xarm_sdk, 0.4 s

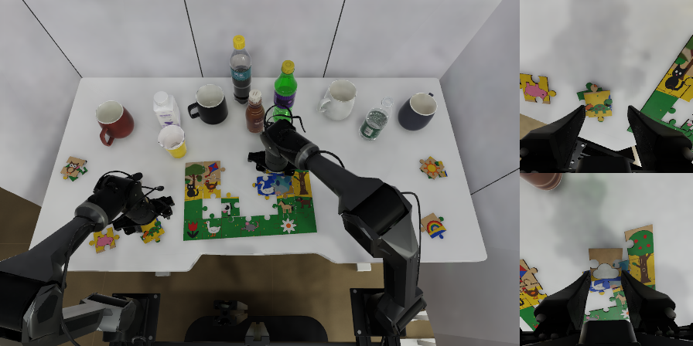R 354 -59 46, 8 -2 -100, -19 -98 0, 49. L 216 263 40, -1 1 -100, 45 -89 -1, 68. Camera 0 -8 850, 39 -1 -92, -1 -100 0
right.set_servo_cartesian([353.9, -59.3, 46.0, -179.9, -4.9, -10.8])
right.set_gripper_position(418)
left.set_servo_cartesian([216.5, 262.5, 39.8, -179.4, 0.3, 26.6])
left.set_gripper_position(582)

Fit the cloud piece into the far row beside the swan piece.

right.set_servo_cartesian([361.8, -40.1, 30.5, -180.2, -4.9, -1.7])
right.set_gripper_position(368)
left.set_servo_cartesian([208.0, 271.6, 32.2, -179.5, 0.0, 29.3])
left.set_gripper_position(580)
